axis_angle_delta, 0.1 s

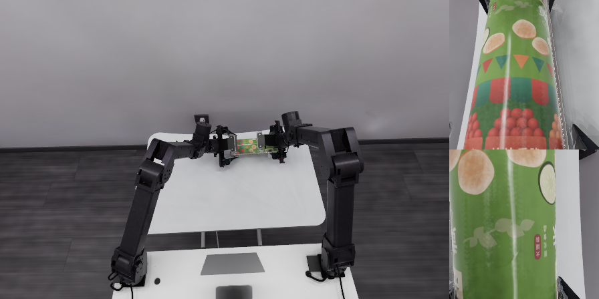R 481 -187 35, 35 36 -87, 92 2 38, 69. L 480 -38 36, 26 -81 -53, -90 -1 -43, 88. Camera -83 7 976, 51 0 -86, -4 -100 -2

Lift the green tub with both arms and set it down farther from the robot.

right position: 0.0 0.0 0.0; gripper: 5.8
left position: 0.2 0.1 -0.5; rotation: 0.40 -0.08 0.91 1.1; gripper: 6.1
